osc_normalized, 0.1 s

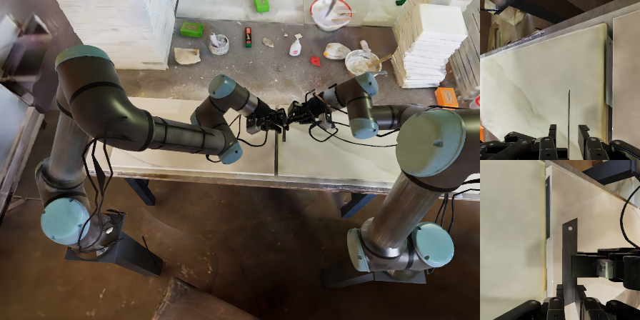R 444 -128 82, 0 71 -71, 0 71 71, 17. L 407 -112 84, 0 -70 -71, 0 71 -70, 28. Camera -198 11 1064, 43 2 -90, 6 -100 1

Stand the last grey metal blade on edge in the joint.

[0.000, 0.000, 0.000, 0.000, 0.000, 0.000, 1.00, 0.000, 0.000, 0.000, 0.000, 0.000, 0.000, 1.00]
